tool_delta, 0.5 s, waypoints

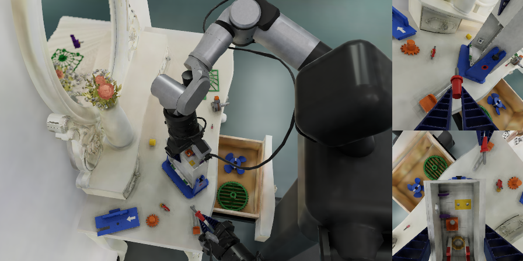R -26 952 447, 15 97 -18, -78 0 -63, 65. L 21 1065 268, -58 32 75, 62 -43 65, 16. Camera 1124, 0 87 49, 100 0 0

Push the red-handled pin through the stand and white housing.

R500500500500500500459 L470559506475505472484
